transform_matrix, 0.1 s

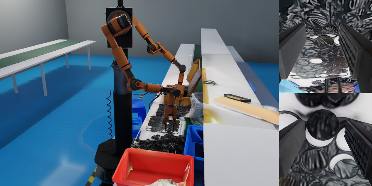R 357 -282 24, -1 1 -100, -100 5 1, 44. L 451 41 77, -19 -46 -87, 92 -39 1, 37. Base. Camera 132 -1903 909, 0 94 -34, 100 0 0
right matrix: -0.051 -0.999 -0.010 0.357 -0.999 0.051 0.007 -0.282 -0.006 0.011 -1.000 0.024; gripper: 0.044
left matrix: 0.339 0.922 -0.186 0.451 0.799 -0.387 -0.460 0.041 -0.496 0.007 -0.868 0.077; gripper: 0.037
base: 0.000 0.000 0.000

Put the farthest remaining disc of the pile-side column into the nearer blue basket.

right matrix: -0.051 -0.999 -0.009 0.357 -0.999 0.051 0.006 -0.281 -0.006 0.010 -1.000 0.021; gripper: 0.045
left matrix: 0.338 0.922 -0.186 0.451 0.799 -0.386 -0.460 0.041 -0.496 0.007 -0.868 0.077; gripper: 0.038
